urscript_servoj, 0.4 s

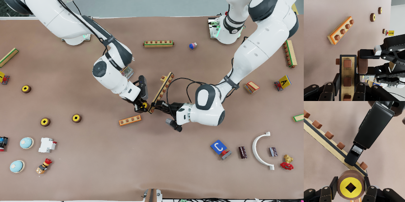R joints 13 36 29 -106 5 162 -71, 549 -20 122, 13 46 -88, 97 13 21, 52. L joints 3 54 -40 -90 -38 130 23, 544 33 114, -33 -81 -49, -13 -48 87, 31. Camera 861 37 1038, -35 -2 -94, -1 100 -2
servoj([0.2286, 0.6285, 0.5049, -1.8475, 0.0911, 2.8203, -1.2318]) # right
rq_move(105) # right
servoj([0.0467, 0.9437, -0.6919, -1.5681, -0.6706, 2.2649, 0.4086]) # left
rq_move(165) # left

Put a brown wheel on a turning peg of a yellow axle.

servoj([0.2221, 0.6193, 0.5112, -1.8591, 0.0952, 2.8335, -1.2426]) # right
rq_move(60) # right
servoj([0.0445, 0.9421, -0.6844, -1.5711, -0.6707, 2.2693, 0.4099]) # left
rq_move(254) # left
